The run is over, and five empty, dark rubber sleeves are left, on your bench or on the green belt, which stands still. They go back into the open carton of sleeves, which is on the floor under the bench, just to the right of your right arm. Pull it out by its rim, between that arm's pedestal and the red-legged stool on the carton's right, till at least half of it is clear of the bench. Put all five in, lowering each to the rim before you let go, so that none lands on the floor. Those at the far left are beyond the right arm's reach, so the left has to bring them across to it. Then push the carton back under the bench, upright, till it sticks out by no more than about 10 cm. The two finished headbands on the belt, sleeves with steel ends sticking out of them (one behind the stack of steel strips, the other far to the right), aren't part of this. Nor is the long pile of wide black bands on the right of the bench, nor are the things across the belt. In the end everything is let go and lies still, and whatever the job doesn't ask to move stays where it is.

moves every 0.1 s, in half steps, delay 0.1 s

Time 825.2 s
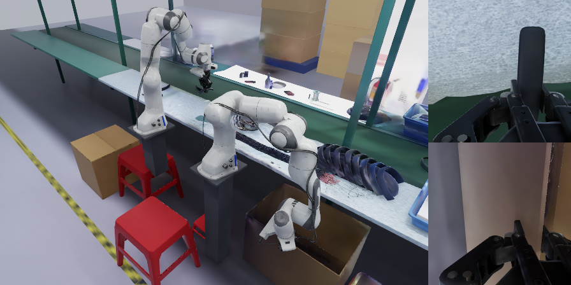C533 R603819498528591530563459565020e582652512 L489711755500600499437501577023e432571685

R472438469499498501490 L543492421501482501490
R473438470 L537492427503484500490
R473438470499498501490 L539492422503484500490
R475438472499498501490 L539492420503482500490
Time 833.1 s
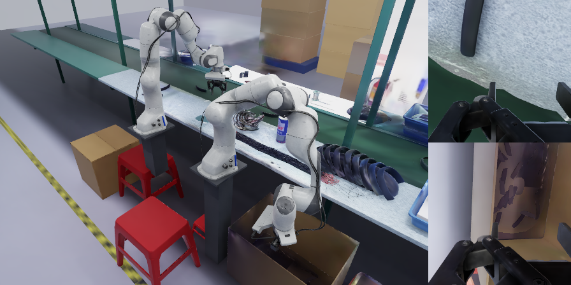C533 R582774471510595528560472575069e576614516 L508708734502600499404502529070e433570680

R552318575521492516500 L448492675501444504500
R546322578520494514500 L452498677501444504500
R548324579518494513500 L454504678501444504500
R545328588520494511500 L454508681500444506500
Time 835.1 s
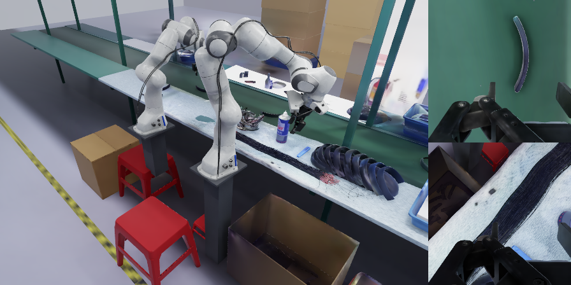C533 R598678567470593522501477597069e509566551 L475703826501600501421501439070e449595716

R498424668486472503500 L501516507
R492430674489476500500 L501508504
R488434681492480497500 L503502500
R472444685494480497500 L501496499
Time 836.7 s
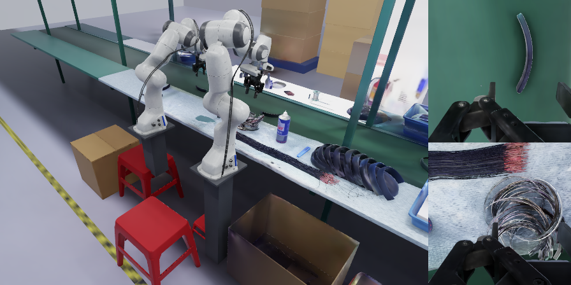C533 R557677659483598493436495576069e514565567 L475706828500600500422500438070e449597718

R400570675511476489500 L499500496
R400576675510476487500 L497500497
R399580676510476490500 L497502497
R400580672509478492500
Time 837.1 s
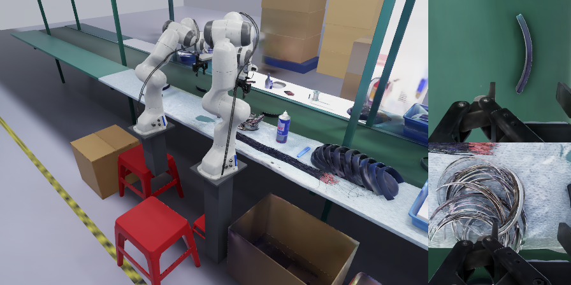C533 R541688679493600496423498564069e519567578 L475705827500600500422500438070e449597717

R402580668507480493500
R420566644507488496500
R436552620506494497500
R463534588
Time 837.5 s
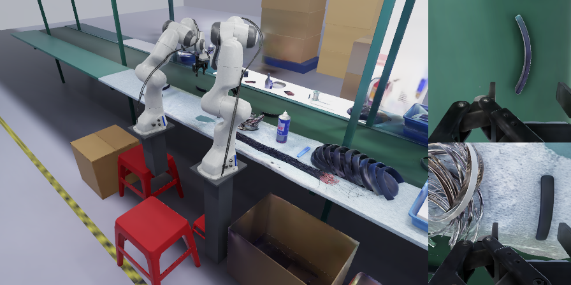C533 R528698696500600498415501552069e526572593 L475706827500600500422500438070e449597717

R481518564504504501500
R491506548503508503500
R494502540504508501500
R493502535504508501500
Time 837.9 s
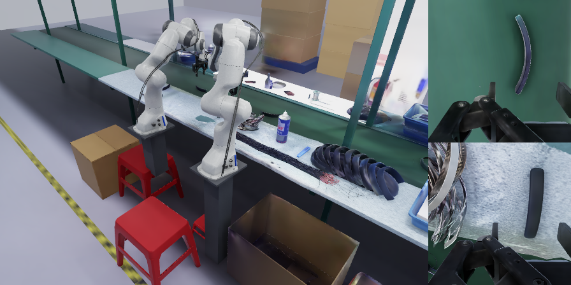C533 R525701701500600498413501550069e528575599 L475706827500600500422500438070e449597717

R493504532503508503500
R491504528503508503500
R493506521
R494506511
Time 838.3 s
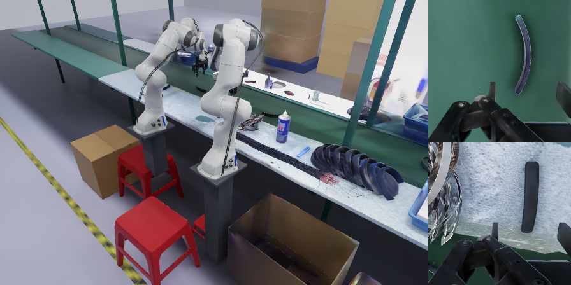C533 R525701705500600499415500552069e528576600 L475706827500600500422500438070e449597717

R497502506
hold
hold
R501496496
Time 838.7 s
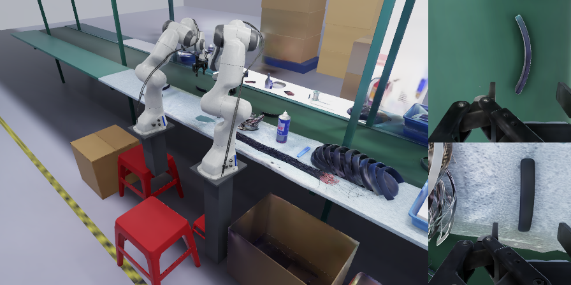C533 R524702706499600500416499554069e529577602 L475706827500600500422500438070e449597717

R501498496
R501498496
R500498494
R500498494
R500498494
R500498494
R494514494 L497516494
R487530496 L494530489
R475574494500498500492 L489574480500498500492
R466616497499498499492 L485610473499496499492
R469638500497498500494 L486628477499496499494
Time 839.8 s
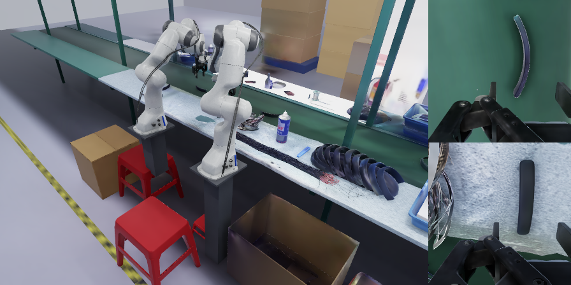C533 R523706705500600500415500553064e529578604 L474711825500600500422500438065e450598718

R476644501 L490632487
R489618506 L496606499
R497590508 L500582506
R501558513 L503554511
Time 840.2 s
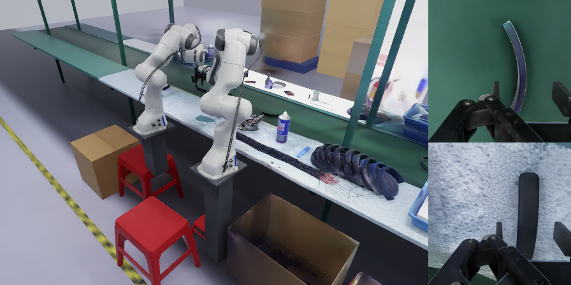C533 R519724704500600499415500552061e530585612 L472728821499600500422499437062e452602720

R501536516 L504536513
R500520517 L506522514
R499514516 L506514514
R499510513 L506512514
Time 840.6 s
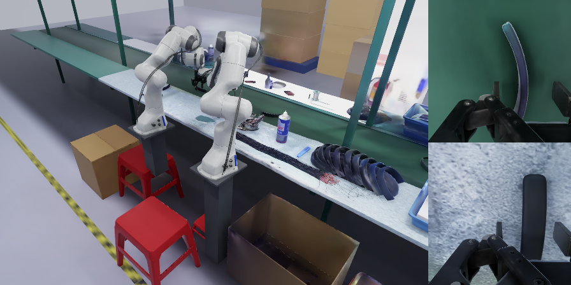C533 R519729704499600499415500552061e531588615 L472733821499600500422499437062e452605722

R500510511 L506512514
R500512511500502500460 L506512514500498497460
R500514511500502500460 L506514514500498497460
R499512510500502500460 L504512513500500497460
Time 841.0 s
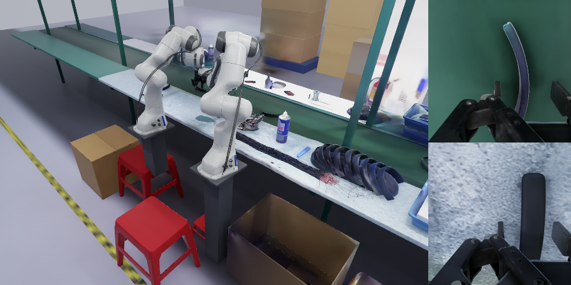C533 R519730704500600499415500552053e531588616 L472733821500600500422499437055e452605722

R499510507500500500460 L503510511501500499460
R500506506500500500462 L501506507500500500460
R500504506500500500472 L501502504500500500469
R501502504500500500477 L500498503500500500478
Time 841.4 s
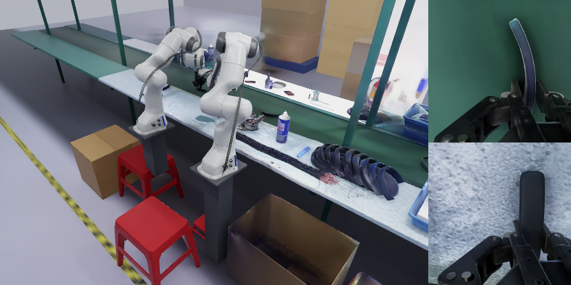C533 R519731705500600499415500553023e531589617 L473735823501600500423500437018e453607723

R500504503500500500477 L499496499500500500487
R500504503500500500477 L497496497500500500492
L497498497499500501492
L497498497499500501492
L497498497
L497498497
L499498496
L499498496
L499498496
L499498496
R500482500 L499480496
R500464500 L501464496
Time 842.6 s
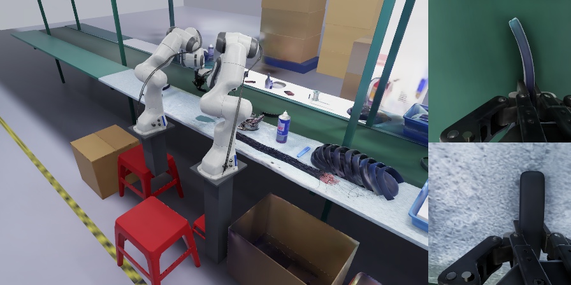C533 R519731705500600499415500553023e531589617 L472735823500600500423500437008e453607723

R503416497 L506420486
R503372489 L511380472
R521334456497504503490 L527378422500518500492
R540312424494506506490 L540392376500534500493
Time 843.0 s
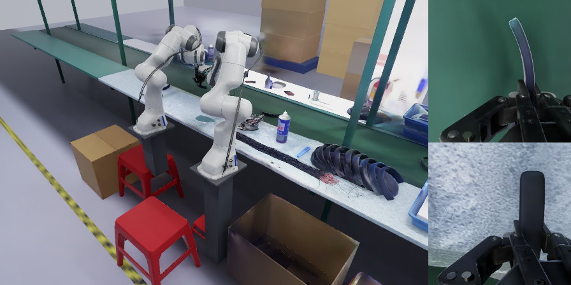C533 R520723709500600501416499554023e531586613 L474725824501600500421501438008e452603720

R570328383493516510490 L550430329499544501493
R590354349491522514490 L553458304499550501492
R600382325490526516490 L552476299500552500493
R601400318490526518490 L552482302503554497493
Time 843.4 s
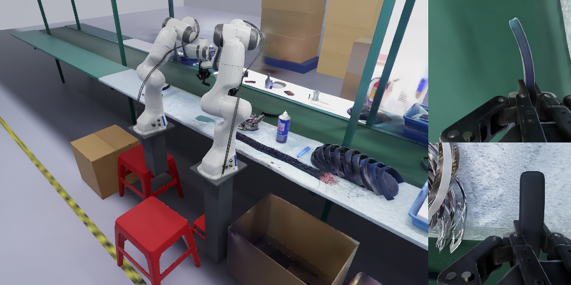C533 R531699701495600500422496563023e528575597 L484714804499600498410499456008e450589707

R597408317490528518490 L553482307504556496493
R593410321491528517490 L553480309504556496493
R587410324491528517490 L555480314504556496493
R581412326490528518490 L556480315506556494493
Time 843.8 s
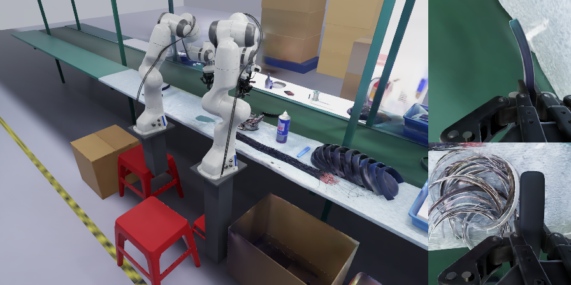C533 R550686680487599496435495576023e523568580 L494713776498600497402497482008e445580695

R577416328491530520490 L556482318506556494493
R576420332491532523490 L556484321506556494493
R573428335493532521490 L557486322504556493493
R570432338496530521490 L559488326506556492493
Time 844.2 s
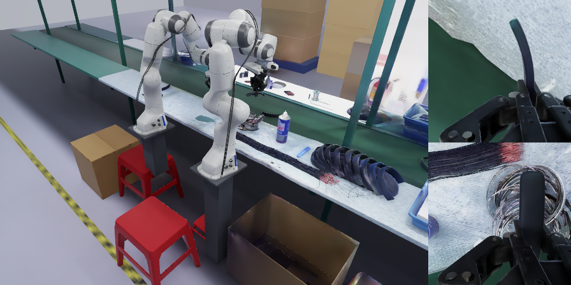C533 R568674657480598492450497587023e519565569 L504712749497600497400497510008e440574686

R566440339503528517490 L559490329506554492493
R564444341507526513490 L557490331504554493493
R563456336510526510490 L554508345504554493493
R557470331510526510490 L550526360504554493493
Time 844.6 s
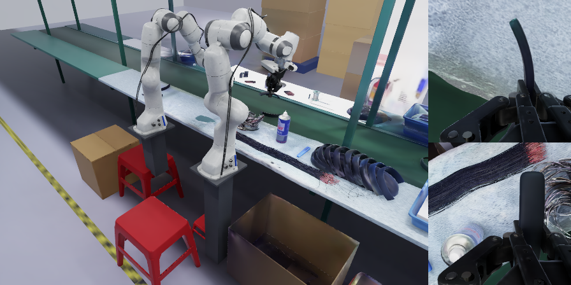C533 R584665635472596496468495595023e516565561 L514712722497600497407498536008e437572679

R548492323511526511490 L534552404504538493493
R536508321511524511490 L523574441506522494493
R519526320511522511490 L513580476506510494493
R508538323511522511490 L509578492503504494493
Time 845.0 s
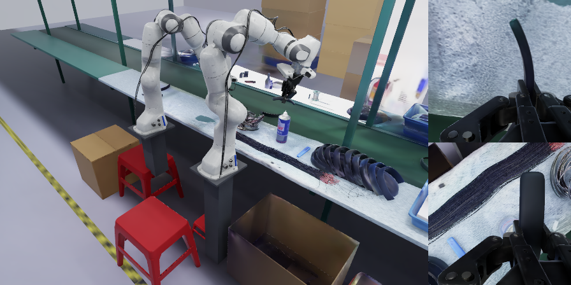C533 R598664608469595505485490598023e515565556 L519719706498600498415499552008e441573676

R497546326513524507490 L510560496503502494493
R491552332513526501490 L510542496501502493493
R488558334516530496490 L514528497501502493493
R485564340517532492490 L514522497501500493493
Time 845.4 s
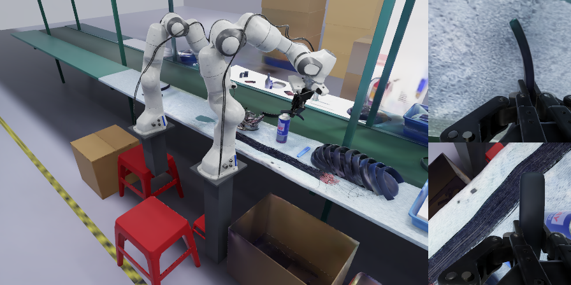C533 R603671580466593513503488599023e514565553 L518728706497600499416498553008e448576676

R480566343518532490490 L514514497500500494493
R477568346518532490490 L516510499500500494493
R475572350517530492490 L517504497500500494493
R480576351516530493490 L518502499500500492493
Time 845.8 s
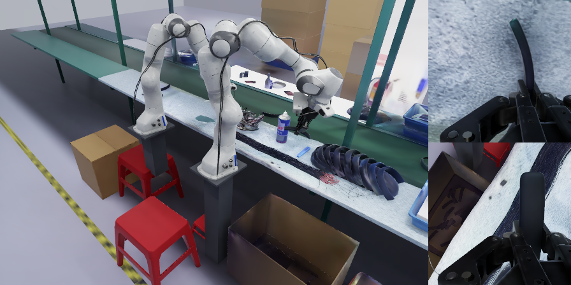C533 R604680553474593524523481596023e514566550 L518730706497600499416498553008e450577677

R481586356516530496490 L516502499500500492493
R485592360517530497490 L516502499501500493493
R489604370521532499490 L510502499500500494540
R496614371521532499490 L506500497500500497540
